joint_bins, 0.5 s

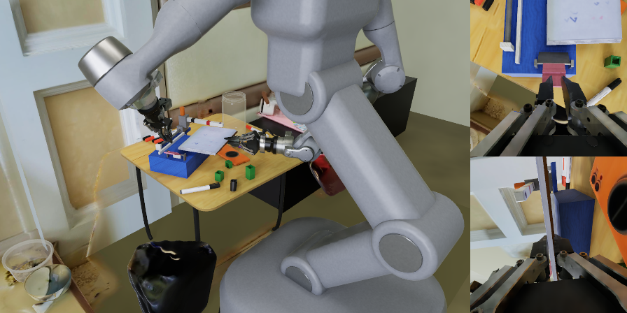R joints -74 74 -1 58 96 -3 -52, 364 -48 86, 84 55 0, 0 0 -100, 11. L joints 41 -34 18 -99 -18 31 39, 396 182 152, 19 -46 -87, -92 -40 1, 13. Camera -568 827 713, 62 -62 -48, -70 -71 0

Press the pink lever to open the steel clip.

140 129 119 121 135 130 131 0 128 128 128 128 128 128 128 35
